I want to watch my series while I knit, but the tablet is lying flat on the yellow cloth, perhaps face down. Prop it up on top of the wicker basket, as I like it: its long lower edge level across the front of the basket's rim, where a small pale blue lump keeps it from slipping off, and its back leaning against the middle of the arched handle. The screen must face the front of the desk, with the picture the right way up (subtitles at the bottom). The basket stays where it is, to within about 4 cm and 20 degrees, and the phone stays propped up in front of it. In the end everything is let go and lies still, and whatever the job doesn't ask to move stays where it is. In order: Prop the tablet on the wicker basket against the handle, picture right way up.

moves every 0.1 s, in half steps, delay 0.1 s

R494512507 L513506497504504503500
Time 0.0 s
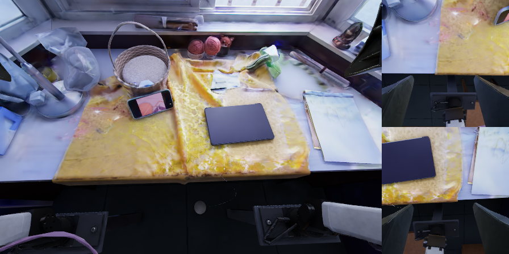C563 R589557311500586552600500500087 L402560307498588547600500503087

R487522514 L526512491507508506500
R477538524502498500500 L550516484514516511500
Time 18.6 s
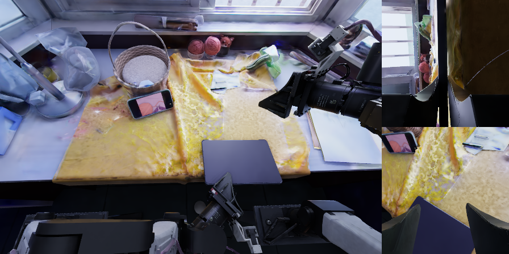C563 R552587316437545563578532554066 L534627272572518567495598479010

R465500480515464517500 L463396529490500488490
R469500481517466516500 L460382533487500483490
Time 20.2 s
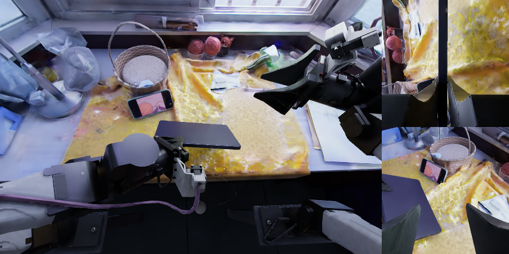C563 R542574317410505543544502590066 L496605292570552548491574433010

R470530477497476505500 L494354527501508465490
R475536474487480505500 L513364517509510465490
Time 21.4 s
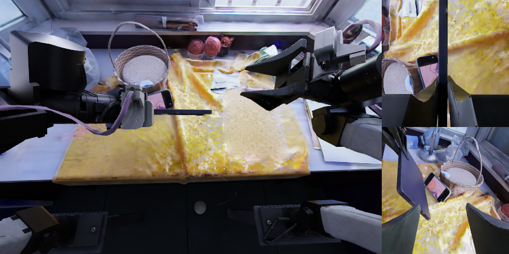C563 R532571316403492522524477594066 L474587305574560532500548412010

R444542482509478498500 L483382521506522479490
R442542486513478499500 L483382523506522479490
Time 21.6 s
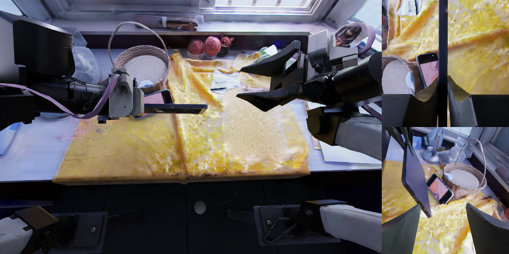C563 R529572316402491518520475595066 L471584307574561528500542409010

R459536489507486497500 L501388515517522479490
R461530492509486498500 L513396507519524477490
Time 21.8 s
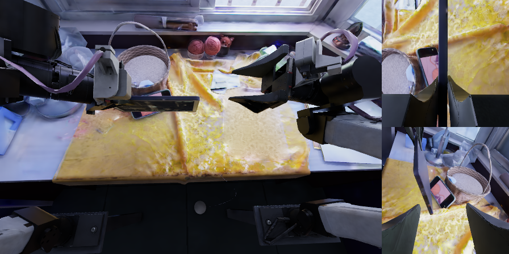C563 R525574315401491513515470594066 L467581310574562526501538407010

R460524494513486499500 L517406497519522479490
R458526497513486499500 L515414497516520481490
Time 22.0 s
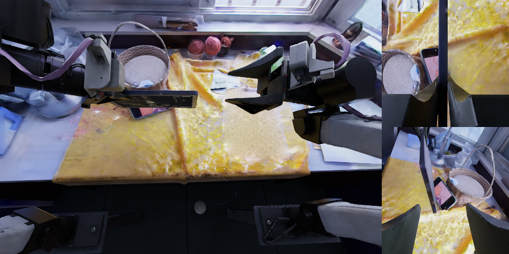C563 R523575315401490510513467594066 L466579311576561524500537407010

R464522497513488499500 L515416499516518481490
R468518497511490498500 L515418497518518481490
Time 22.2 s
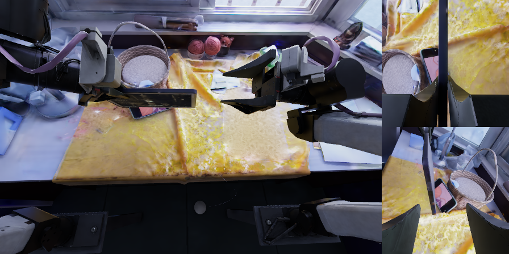C563 R520576315401490507510464593066 L465578311576561523499536407010

R472518496509492498500 L517420497518516481490
R474518497509492498500 L520422494520516482490
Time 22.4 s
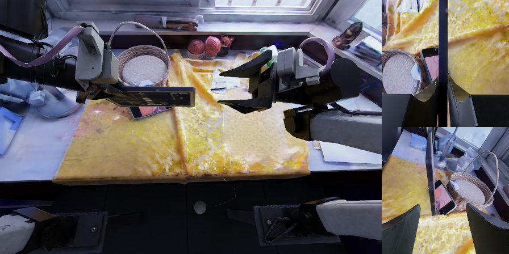C563 R519576315401490505508461592066 L464577312576561522499535407010

R472520496507492497500 L522424492520516482490
R472522498506492499500 L522426490518516483490
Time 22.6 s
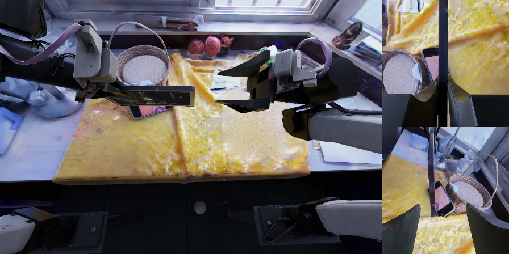C563 R518576315401490503507458590066 L464577312577560522499536407010

R474520497504492499500 L522426490518516483490
R480520498502494498500 L522426490520514482490
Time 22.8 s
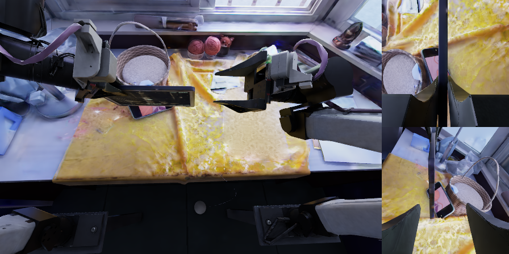C563 R516576315401490502506456589066 L464577312577561521498535406010

R484516497 L522428492520514482490
R486516497 L519434490518514483490
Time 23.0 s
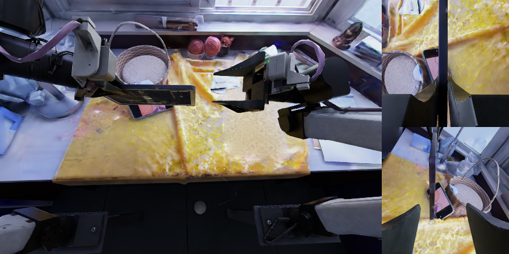C563 R516576315401490501505454589066 L465575312578559521498537407010

R489518496496496499500 L515446489513510486490
R489518496494496499500 L509462488510508490490
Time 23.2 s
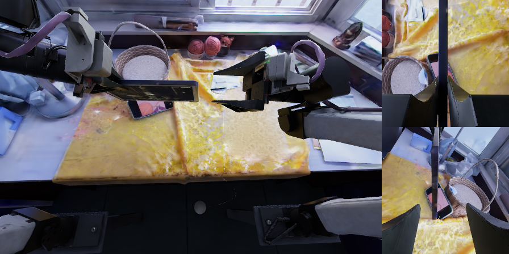C563 R515576315400490501505454588066 L466571312580556521496540408010

R491516496 L504478491505504495490
R495510497 L503492496
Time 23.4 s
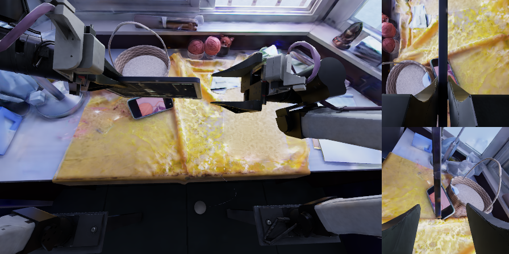C563 R515577315400490500504455589066 L467568311582553521496543410010

R498506498
R500504498 L498506502
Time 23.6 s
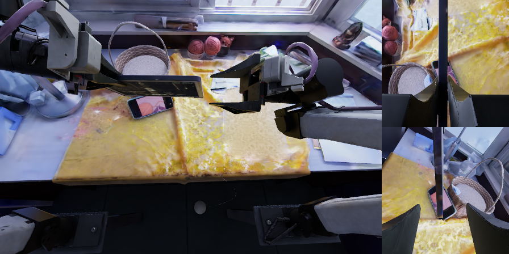C563 R514578314400491499504455589066 L467567311583552521495543410010

L498506502
L498504502
R488502498 L500504502
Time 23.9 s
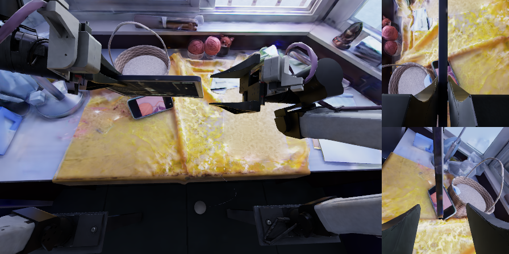C563 R514578314400490499504455589066 L467567311583552521495543410010

R476500497 L498504502
R450496496500500500489 L498504502
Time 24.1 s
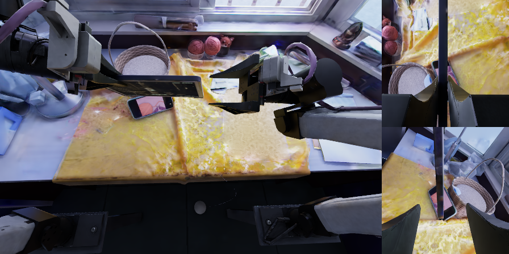C563 R513578314400491499503456590066 L467567311583552521495543410010

R436488501504502501489 L498504502
R446480505510504502494 L500504502
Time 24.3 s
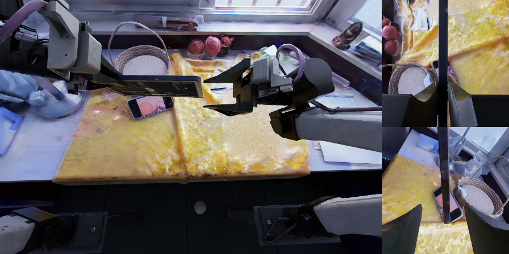C563 R508580312400492497501459591059 L467567311583552521495543410010

R455478511512506502492
R459482512510506502492
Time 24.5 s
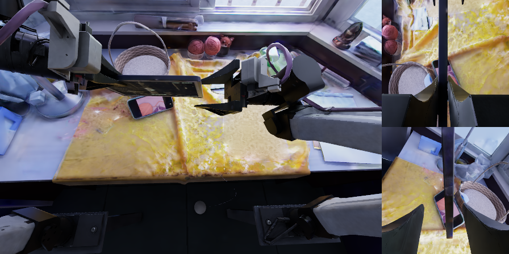C563 R503579312400492497501458591054 L467567311583552521496543410010

R459482510508506502495
R465486511506506501500
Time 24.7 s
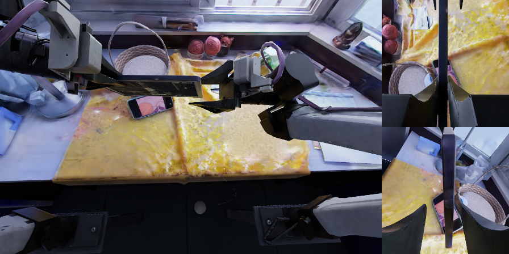C563 R500578312400491497501457590048 L467567311582552521496544410010

R471488510506506501500
R477490512506504501500
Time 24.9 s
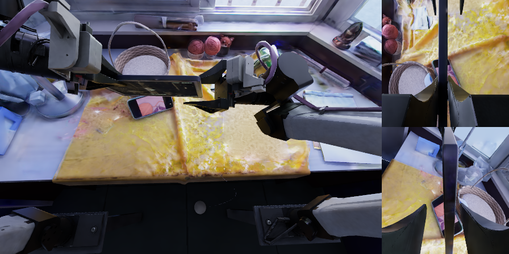C563 R497577312400491498502457590048 L467567311582552521496544410010

R484492509
R486492509
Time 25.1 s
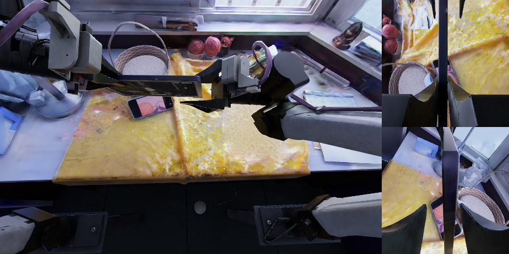C563 R495577312400491499503456590048 L467567311582552521496544410010

R484492507
R481490504
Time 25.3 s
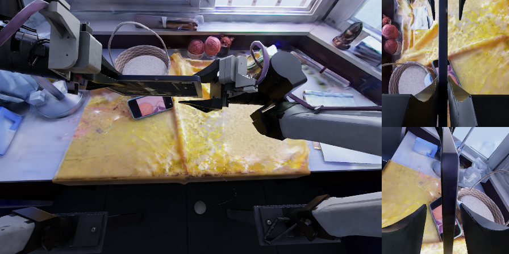C563 R494577312400491499503456590048 L467567311582552521496544410010

R481492504
R487492505502502500485
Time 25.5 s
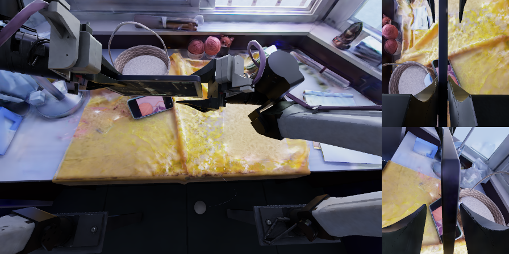C563 R493577312400491499503456590048 L467567311582552521496544410010

R494492507502502500485
R496492507502502500492
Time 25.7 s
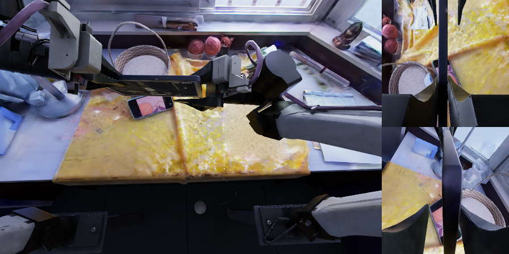C563 R492577312400491499503456590038 L467567311582552521496544410010

R497492505
R497492504
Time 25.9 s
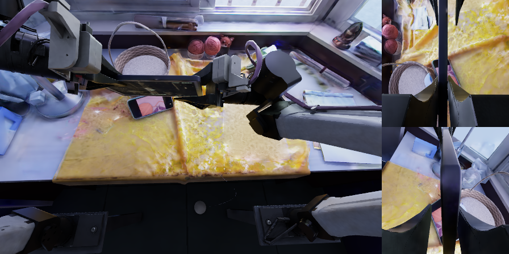C563 R492577312400491500504456590034 L467567311582552521496544410010

R497494504
R499494504502500500467
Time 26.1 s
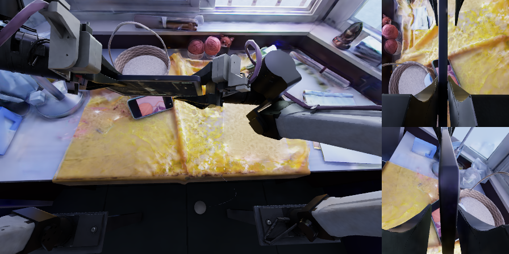C563 R491577312400491500504456590034 L467567311582552521496544410010

R500496502502500500467
R500500500500498500486
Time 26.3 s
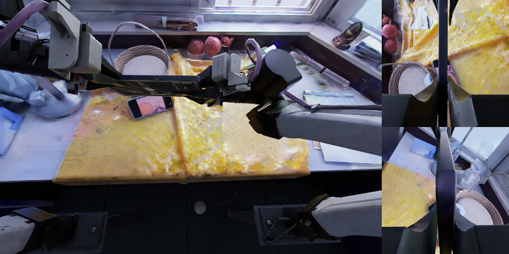C563 R491576313400491500504455589012 L467567311582552521496544410010

R500500498502498498491
R500500498502498498491
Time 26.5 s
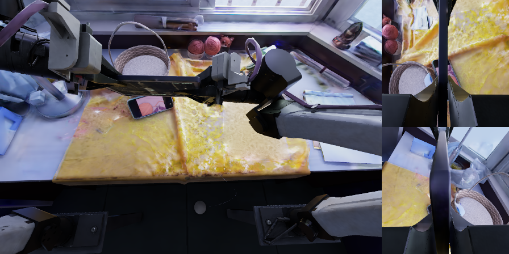C563 R491576313400491501505456590010 L467567311582553521495544410010

R500500498502498500491
hold
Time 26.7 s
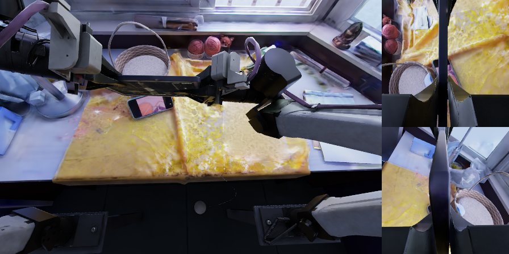C563 R491576313400491501504456590010 L467567311582553521495544410010

hold
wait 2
L500502498498500500540
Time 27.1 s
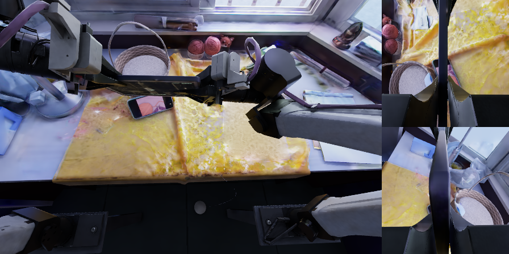C563 R491576313400491501505456590010 L467567311582553522495544410010

L500502498498500500540
R502496498 L498508498498498502539
